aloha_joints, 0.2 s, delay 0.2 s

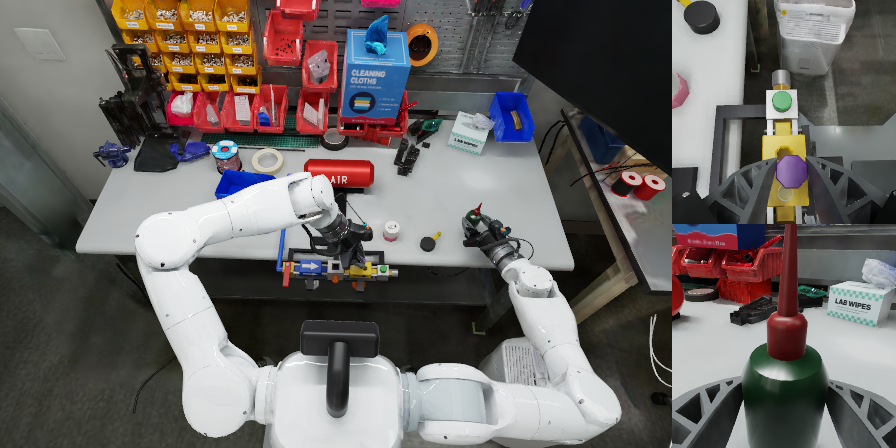R joints 93 16 -109 -85 69 -5 20, 581 -389 69, 91 34 -23, 35 -94 0, 44. L joints -30 -59 28 -96 -77 37 -44, 394 -51 96, -2 -46 -89, -100 1 1, 20. Camera -143 2 1061, 56 2 -83, 5 -100 1
[-0.522, -1.036, 0.487, -1.684, -1.339, 0.652, -0.775, 0.26, 1.630, 0.287, -1.901, -1.486, 1.202, -0.081, 0.346, 0.57]

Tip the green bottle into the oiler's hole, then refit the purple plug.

[-0.597, -0.868, 0.558, -1.742, -1.233, 0.592, -0.888, 0.00, 1.385, 0.212, -1.767, -1.701, 1.245, -0.183, 0.230, 0.00]
